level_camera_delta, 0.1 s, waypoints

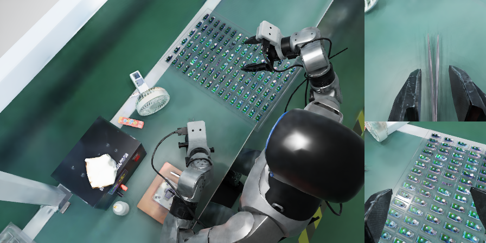R 182 701 450, -79 60 16, 22 3 98, 82. L 34 826 256, -9 64 76, 99 0 11, 25. Camera 851, 0 94 34, 100 0 0

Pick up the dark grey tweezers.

R500500500 L498506506500500500499
